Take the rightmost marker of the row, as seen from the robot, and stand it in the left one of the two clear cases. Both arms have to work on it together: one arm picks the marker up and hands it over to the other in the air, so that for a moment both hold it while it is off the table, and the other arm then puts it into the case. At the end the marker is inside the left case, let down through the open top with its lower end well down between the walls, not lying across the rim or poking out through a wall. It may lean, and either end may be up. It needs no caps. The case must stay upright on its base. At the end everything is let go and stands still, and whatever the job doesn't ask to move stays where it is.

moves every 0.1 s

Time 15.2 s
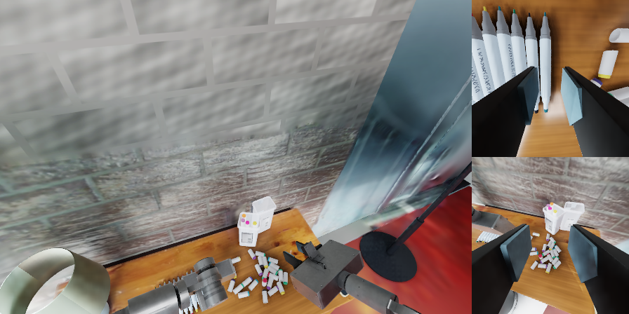C542 R539654324452557567581500558041e619633237 L479711324497598520594496535025e434627268 E500541

L499508503
L500503500
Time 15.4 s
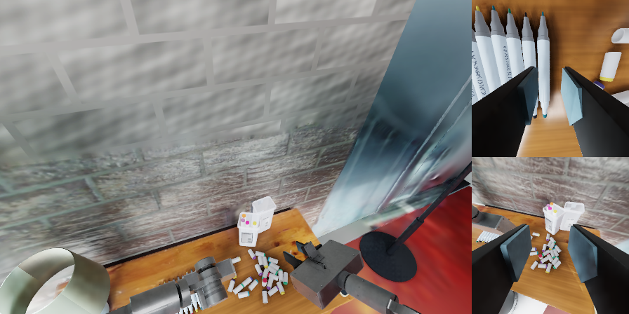C542 R539654324452557567581500558041e619633237 L479713324497598520594496534025e434626269 E500541

hold
hold
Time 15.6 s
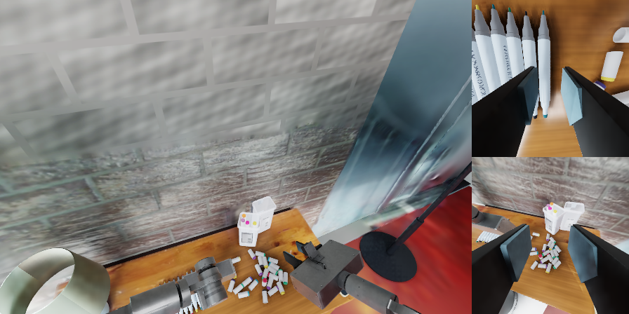C542 R539654324452557567581500558041e619633237 L479713324497598520594496534025e434626269 E500541

hold
L501503501501499499500
L501508502
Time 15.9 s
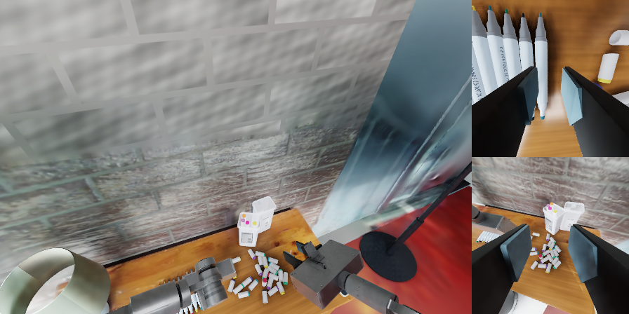C542 R539654324452557567581500558041e619633237 L479714325498598521593495535025e434626270 E500541

L500508501
L499505501
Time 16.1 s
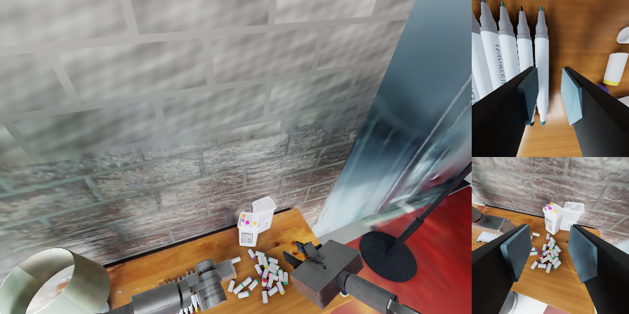C542 R539654324452557567581500558041e619633237 L479715325498598521593495535025e435626270 E500541

L500504501
hold
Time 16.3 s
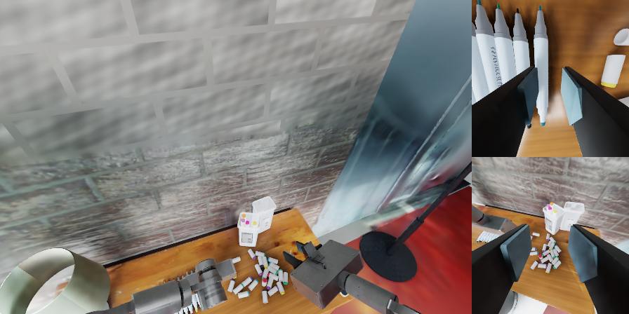C542 R539654324452557567581500558041e619633237 L480715326498598522593494535025e435625271 E500541

L503500501
L507499502
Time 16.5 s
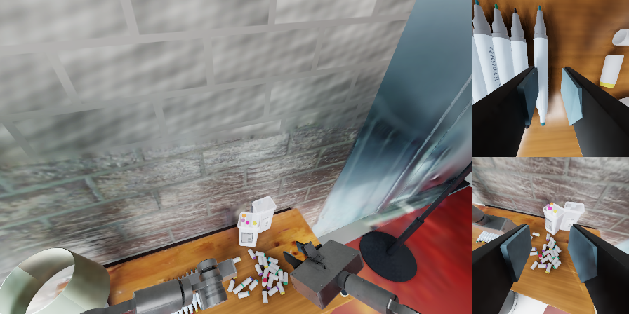C542 R539654324452557567581500558041e619633237 L481715326498598522593494535025e435624273 E500541

L504498502
L503498502
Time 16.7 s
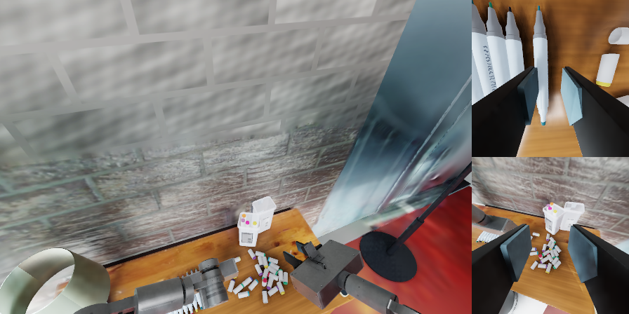C542 R539654324452557567581500558041e619633237 L482715326498598522593494535025e436623274 E500541

L505500502
L505500503
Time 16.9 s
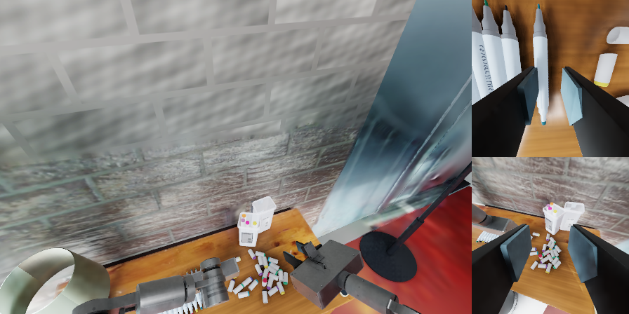C542 R539654324452557567581500558041e619633237 L483715327498598522593494536025e436622276 E500541

L501494502
L498490501
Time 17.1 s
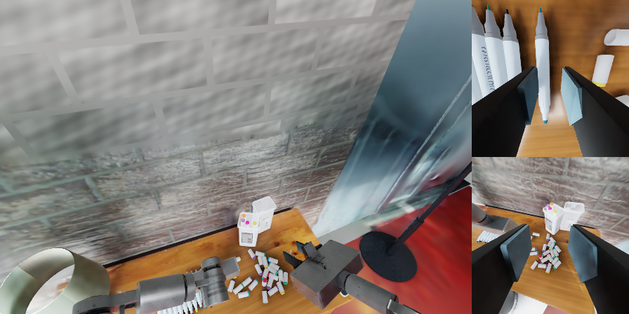C542 R539654324452557567581500558041e619633237 L482714327497598522593495536025e435622277 E500541

L495490499
L491491497e492513484
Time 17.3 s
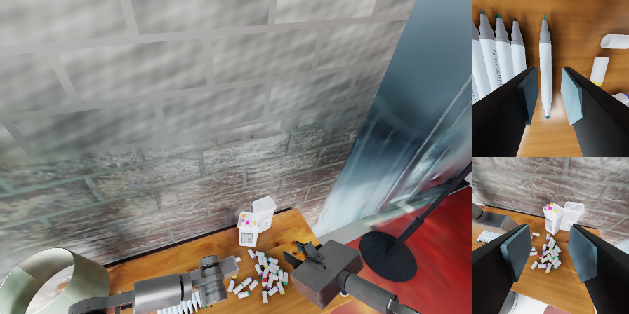C542 R539654324452557567581500558041e619633237 L481712327497598522593495535025e433623276 E500541

L495495498e498509485
L500502496
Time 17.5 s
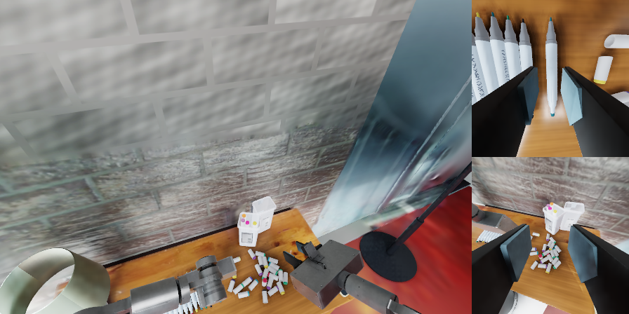C542 R539654324452557567581500558041e619633237 L480712326497598521593495535025e433625273 E500541

L500503499
L500503500
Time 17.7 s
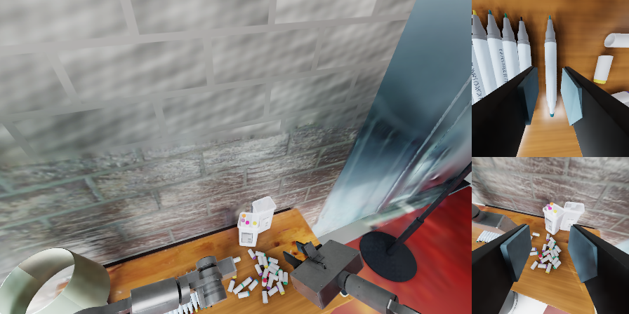C542 R539654324452557567581500558041e619633237 L480712326498598521593495535025e433625273 E500541

L500500500
L500500500
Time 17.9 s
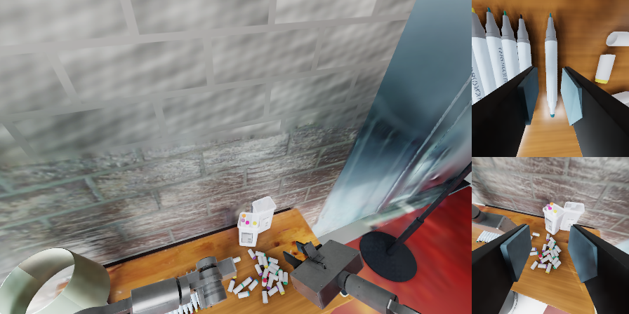C542 R539654324452557567581500558041e619633237 L480713325498598521593495535025e433625273 E500541

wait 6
L502504501500498500500
L504507503500497500500
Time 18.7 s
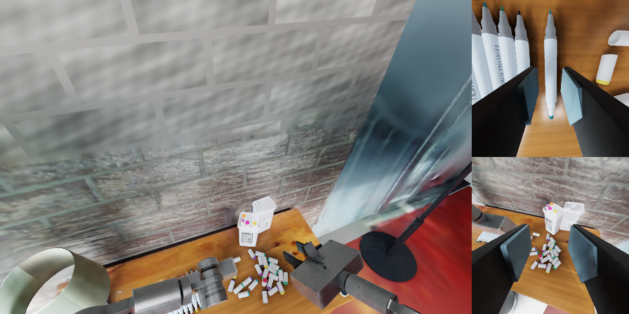C542 R539654324452557567581500558041e619633237 L481714326497598521593495537025e434624274 E500541

L503509502
L500510500
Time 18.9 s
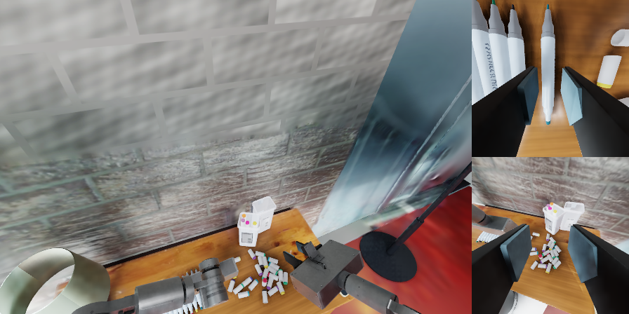C542 R539654324452557567581500558041e619633237 L481716326497598521592494538025e436623275 E500541

L499508500
L500505501
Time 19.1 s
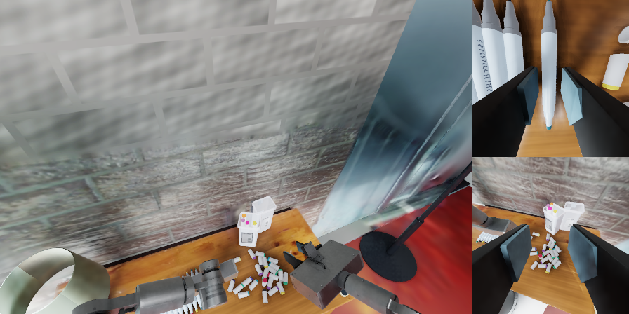C542 R539654324452557567581500558041e619633237 L481718326497598521592494538025e436622276 E500541

L500502501500500500484
L500500500500500500484
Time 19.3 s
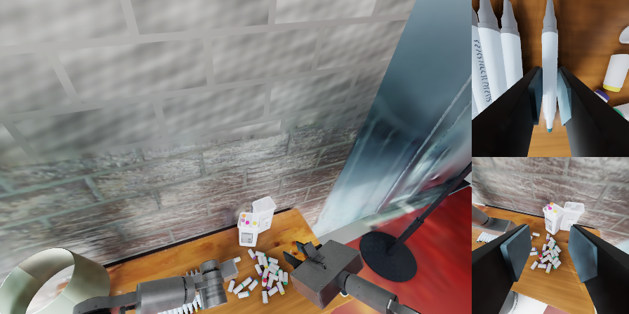C542 R539654324452557567581500558041e619633237 L481718326497598521592494538014e436621277 E500541

L499500500500500500495
L499500500500500500495
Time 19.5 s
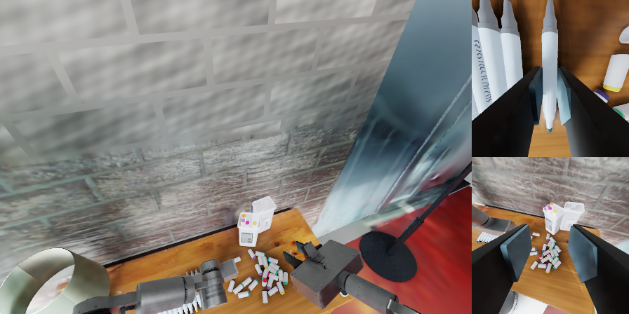C542 R539654324452557567581500558041e619633237 L481718326497598521592494538014e436621277 E500541

L500500500500500501495
L500500500500500501505
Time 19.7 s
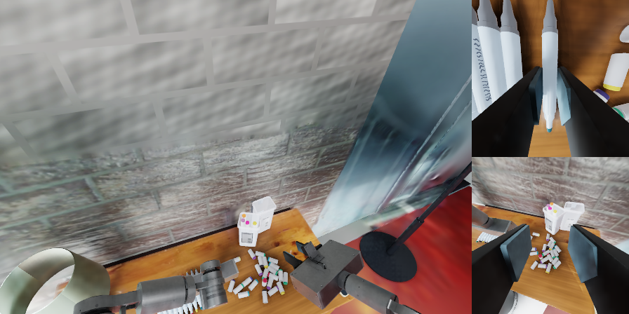C542 R539654324452557567581500558041e619633237 L481718326497598521592495538014e436621277 E500541

hold
hold
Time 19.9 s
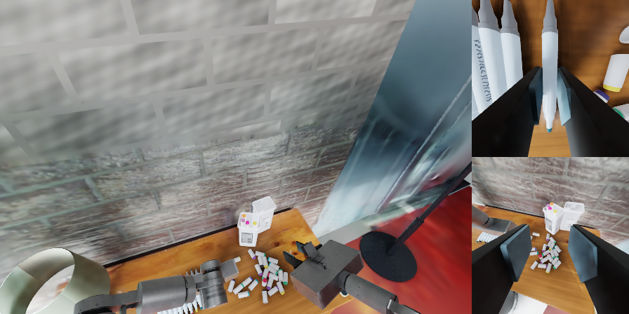C542 R539654324452557567581500558041e619633237 L481718326497598521592495538014e436621277 E500541

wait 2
L500495500
L500490500
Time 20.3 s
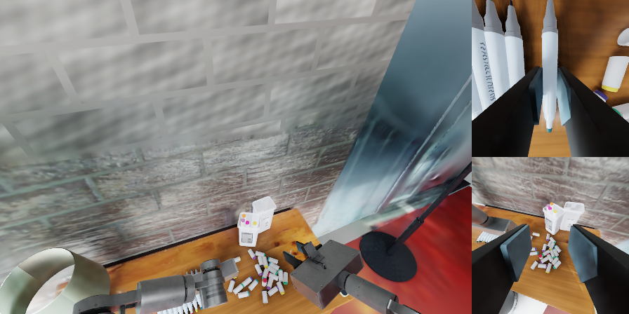C542 R539654324452557567581500558041e619633236 L481716326496598521592495538014e435621277 E500541

R492501494502499502500 L501480498498499498500
R485503488504497504500e504498487 L502471496497497497500e493509489
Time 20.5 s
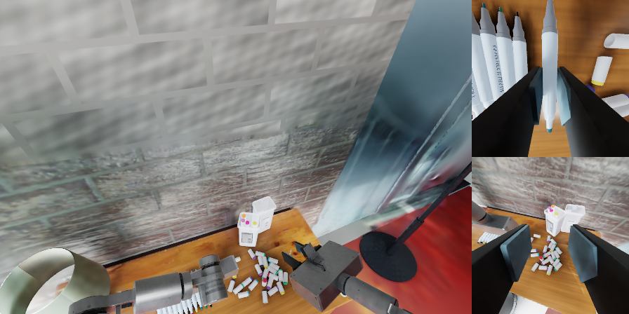C542 R536653323450554568581501559041e619633234 L481711326497598520592495539014e433623277 E500541

R477506479506495506500e502498476 L504465491492493495500e497507489
R469507473509494508500 L505463484486489492500
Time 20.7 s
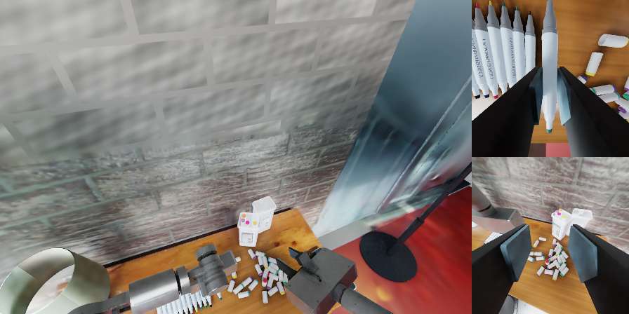C542 R531654318444546569578501563041e619632228 L482704322500599511589495546014e433624275 E500541

R468510471509494508500 L507460483485488490500
R467511469508493508500 L508459482484487489500
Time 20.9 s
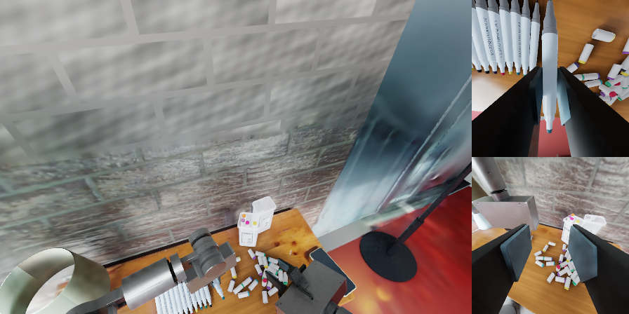C542 R523656312438537569574501567041e614632218 L483695318508600499583494555014e432624275 E500541

R468510470508493509500 L508459483484487489500
R467509471508494509500 L508459483484486489500e489496512
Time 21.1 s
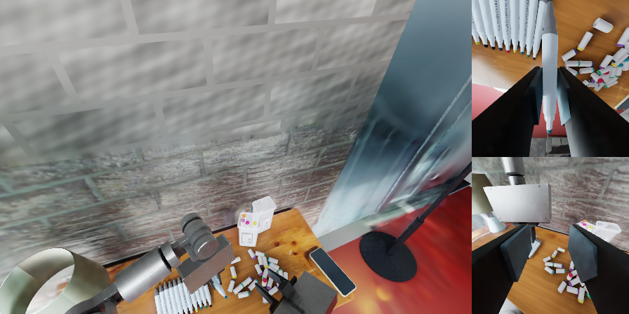C542 R516657305431527567570501571041e605631208 L485686314517598487576495564014e431623276 E500541

R469507473508495508495 L507461483485487490500e486497513
R469508473507495509495 L505463485486489491500
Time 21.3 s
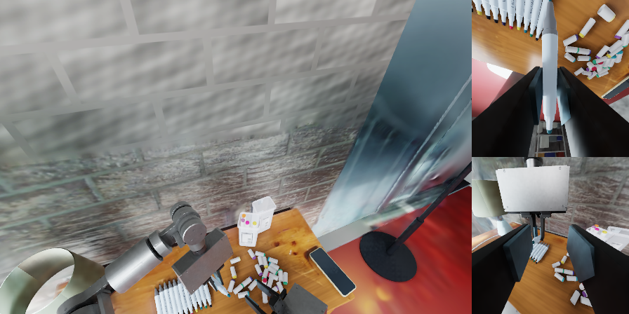C542 R508659299427518565566500575038e594628200 L486677310526594478570498572014e429623278 E500541

R478506481505496507500 L505474489489492493500
R486504489503498504500 L504483494494495495500
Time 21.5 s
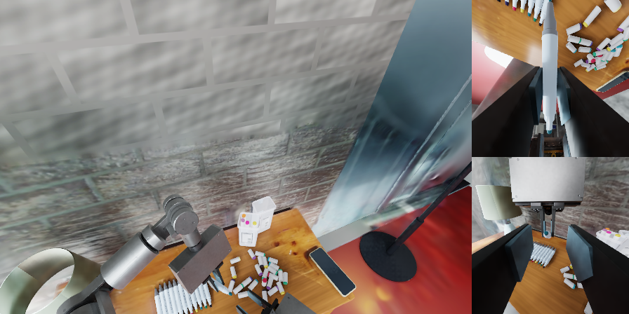C542 R504660295424513564565500576037e588627197 L487672309531591474566499576014e429623279 E500541

R493502495e486497496 L502492497497497498500e489499507
Re493498498 Le489498508
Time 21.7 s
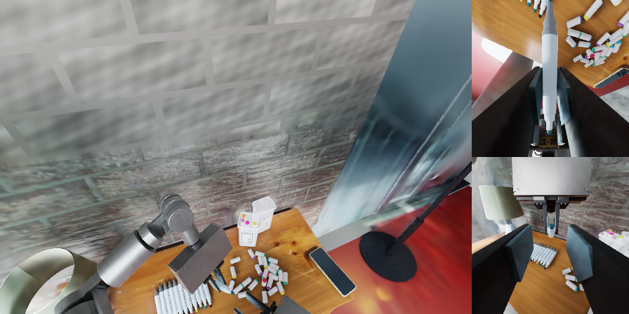C542 R503660295424512563564500577037e585626197 L488671308534590473564499577014e427623280 E500541

hold
hold
